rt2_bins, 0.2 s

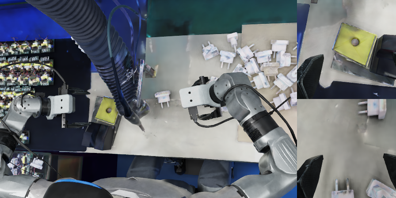R 242 -86 50, -14 58 -80, 98 22 -1, 75. L 220 228 93, 4 -64 -77, -100 -8 1, 82. Camera 153 -200 860, 12 30 -95, 4 -95 -29

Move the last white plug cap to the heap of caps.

0 133 147 125 139 130 125 20 126 128 129 127 128 141 0
